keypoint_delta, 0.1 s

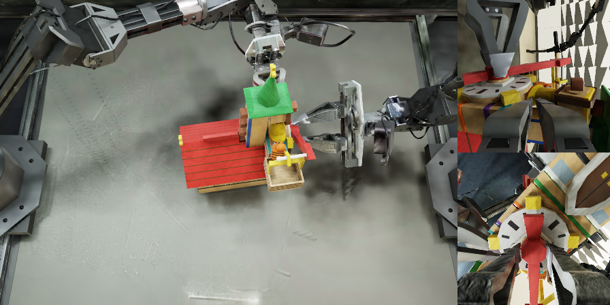R 122 711 336, -99 0 -15, 11 70 -71, 26. L 77 661 346, 23 26 -94, -3 -96 -27, 2. Camera 839, 0 92 38, 100 0 0

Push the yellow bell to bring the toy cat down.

R500500500503518482497482518 L500494493500505501500496499
